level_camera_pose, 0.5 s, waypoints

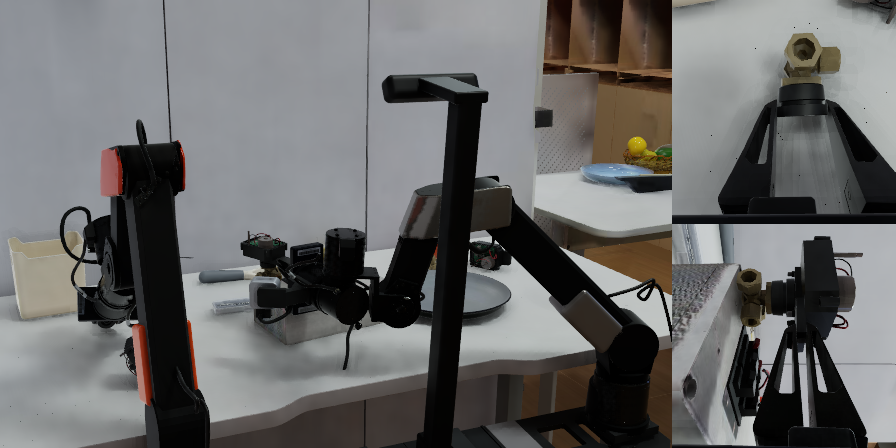R -85 411 1261, -54 -3 84, 1 -100 -3, 6. L -369 503 1259, -35 61 71, 93 11 36, 31. Camera 528, 0 26 96, 100 0 0
R479603565446497584501400497006 L408626565465561571593511536031

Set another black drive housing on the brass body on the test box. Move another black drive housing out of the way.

R479603565446497584501400497023 L405621572460572557591537517017
